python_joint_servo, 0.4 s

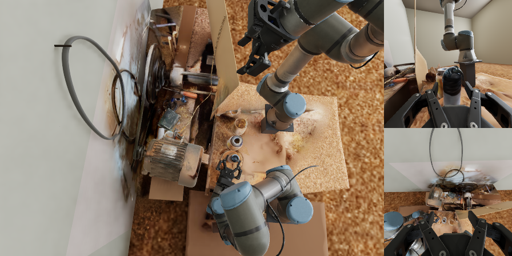R joints -44 -80 -42 -128 72 44, 376 -172 820, 47 1 -88, -1 -100 -1, 87. L joints -66 -132 -132 -94 43 -176, 260 8 94, -35 -94 1, -93 35 -9, 71. Camera 487 198 1403, 2 -26 -97, -100 -7 0
right.servo_j([-0.759, -1.399, -0.734, -2.234, 1.254, 0.760])
right.gripper.move(0.087)
left.servo_j([-1.152, -2.312, -2.312, -1.638, 0.754, -3.067])
left.gripper.move(0.071)

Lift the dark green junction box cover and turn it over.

left.servo_j([-1.112, -2.195, -2.293, -1.728, 0.818, -3.088])
left.gripper.move(0.087)
